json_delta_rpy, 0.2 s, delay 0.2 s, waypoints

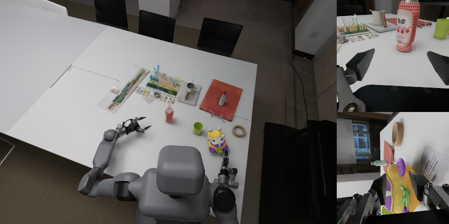R 329 -364 85, 94 -25 -24, -26 -10 -96, 41. L 534 223 86, 57 -81 -14, -82 -57 0, 87. Camera -130 38 1289, 54 2 -84, 8 -100 2

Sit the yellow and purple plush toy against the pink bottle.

{"right": {"position": {"x": -2.7, "y": 0.5, "z": -3.2}, "rotation": {"roll": 6.7, "pitch": 0.5, "yaw": -3.6}}, "left": {"position": {"x": -0.1, "y": -0.5, "z": 0.3}, "rotation": {"roll": -0.1, "pitch": -0.1, "yaw": 0.4}, "grip": 1.00}}
